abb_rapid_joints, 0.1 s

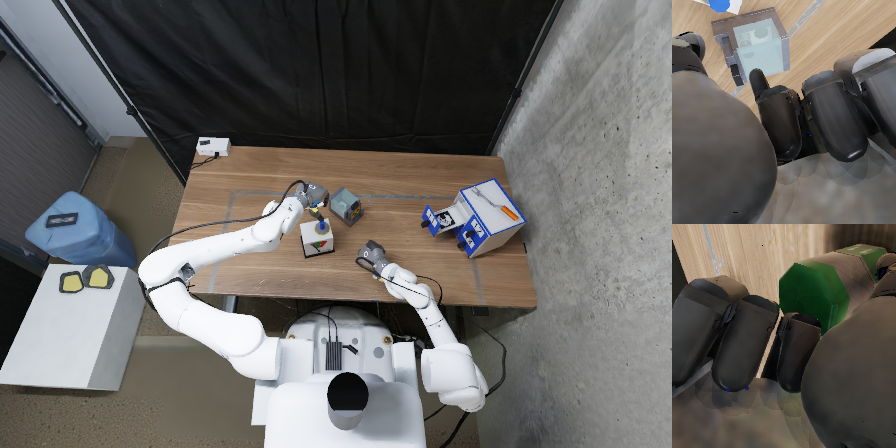R joints -68 -28 -14 -130 -100 36 38, 452 -108 40, 42 -40 -82, -79 -60 -11, 60, tips -65 -131 229, -61 -202 229, -27 -140 130, -8 -146 122, 9 -152 116. L joints -25 67 90 -137 9 41 -28, 531 98 251, -1 0 -100, 100 -8 -1, 43, tips -63 146 219, -63 199 219, -28 152 127, -8 157 118, 9 162 111. Camera -86 39 1314, 47 1 -88, 3 -100 1
T_ROB_R: MoveAbsJ [-68.4,-27.8,-14.2,-129.8,-100.4,36.0,37.9], vmax, fine, tool0;
T_ROB_R: g_MoveTo 59.7;
T_ROB_R: Set_thumb [-65.4,-130.7,229.3];
T_ROB_R: Set_index [-61.1,-202.5,228.7];
T_ROB_R: Set_middle [-27.3,-139.8,130.4];
T_ROB_R: Set_ring [-7.8,-146.3,121.7];
T_ROB_R: Set_little [8.9,-151.5,115.9];
T_ROB_L: MoveAbsJ [-25.3,67.1,89.9,-136.5,8.5,40.6,-28.2], vmax, fine, tool0;
T_ROB_L: g_MoveTo 42.5;
T_ROB_L: Set_thumb [-62.9,145.7,219.1];
T_ROB_L: Set_index [-63.5,199.3,219.3];
T_ROB_L: Set_middle [-27.8,151.7,126.7];
T_ROB_L: Set_ring [-8.4,157.4,117.7];
T_ROB_L: Set_little [9.2,162.1,111.3];

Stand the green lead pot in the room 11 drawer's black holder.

T_ROB_R: MoveAbsJ [-68.5,-27.9,-14.3,-129.6,-100.6,35.9,37.9], vmax, fine, tool0;
T_ROB_R: g_MoveTo 62.0;
T_ROB_R: Set_thumb [-65.2,-131.3,229.3];
T_ROB_L: g_MoveTo 43.8;
T_ROB_L: Set_thumb [-62.8,146.2,219.0];
T_ROB_L: Set_index [-63.2,198.7,219.3];
